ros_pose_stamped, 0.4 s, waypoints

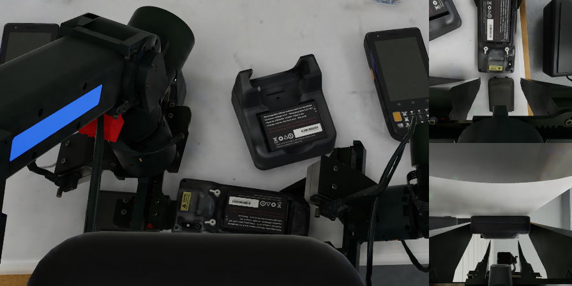R 375 -67 16, 12 89 -45, -99 13 -1, 68. L 383 63 65, -2 -17 -99, -100 9 0, 63. Camera -9 4 849, 50 1 -87, 2 -100 0
right_pose: {position: {x: 0.3752, y: -0.0669, z: 0.0156}, orientation: {x: -0.563, y: 0.637, z: 0.345, w: 0.397}}
right_gripper: {position: 0.0678}
left_pose: {position: {x: 0.3827, y: 0.0633, z: 0.0646}, orientation: {x: 0.672, y: -0.735, z: 0.055, w: 0.063}}
left_gripper: {position: 0.0632}

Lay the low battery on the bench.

right_pose: {position: {x: 0.3753, y: -0.0671, z: 0.0157}, orientation: {x: -0.563, y: 0.637, z: 0.345, w: 0.397}}
right_gripper: {position: 0.0274}
left_pose: {position: {x: 0.3823, y: -0.0270, z: 0.0640}, orientation: {x: 0.664, y: -0.748, z: 0.005, w: 0.002}}
left_gripper: {position: 0.0604}
